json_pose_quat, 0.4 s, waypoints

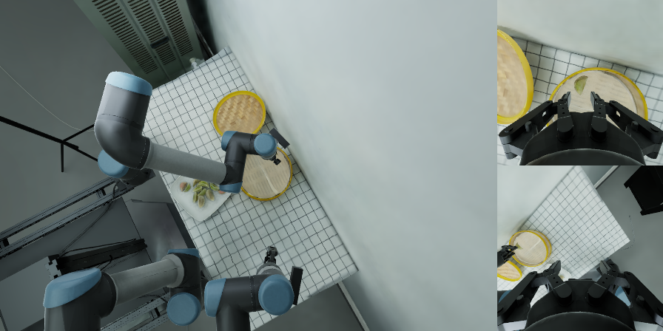R 332 -301 388, -2 2 -100, -66 -75 0, 85. L 569 61 101, 14 3 -99, 23 -97 0, 42. Camera 372 -127 1303, 8 15 -99, 88 -48 -1
{"right": {"position": [0.332, -0.301, 0.388], "rotation": [0.004, -0.935, 0.353, 0.012], "gripper": 0.085}, "left": {"position": [0.569, 0.061, 0.101], "rotation": [0.007, -0.991, -0.117, -0.070], "gripper": 0.042}}

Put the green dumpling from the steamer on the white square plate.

{"left": {"position": [0.584, 0.064, 0.060]}}
